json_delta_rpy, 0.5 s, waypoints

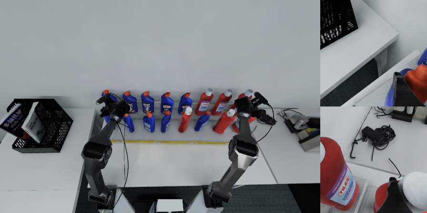R 422 -593 277, 22 -75 -62, -96 -29 1, 39. L 450 353 242, 36 71 -60, 84 -53 -12, 31. Camera -71 30 947, 62 -4 -79, -2 -100 3

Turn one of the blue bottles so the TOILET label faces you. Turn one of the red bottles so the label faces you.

{"right": {"position": {"x": 3.1, "y": 2.8, "z": -7.8}, "rotation": {"roll": 1.2, "pitch": 0.0, "yaw": 9.3}, "grip": 0.00}, "left": {"position": {"x": 0.4, "y": -2.9, "z": -4.3}, "rotation": {"roll": -0.3, "pitch": 0.4, "yaw": -17.6}, "grip": 0.00}}
